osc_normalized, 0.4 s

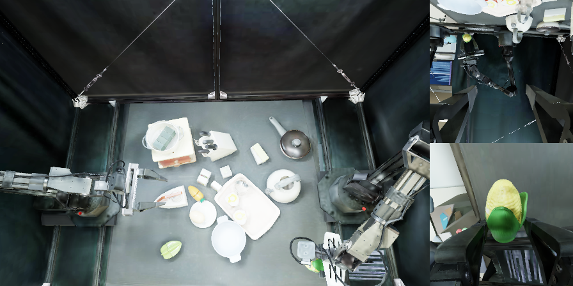R -230 -319 102, -23 15 -96, 94 -21 -26, 41. L -10 169 235, -5 -99 -15, 100 -4 -6, 63. Camera -156 4 1062, 34 1 -94, -1 -100 -1

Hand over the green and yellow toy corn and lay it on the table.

[0.143, 0.263, 0.142, 0.261, 0.152, -0.011, 0.31, 0.000, 0.000, 0.000, 0.000, 0.000, 0.000, -1.00]
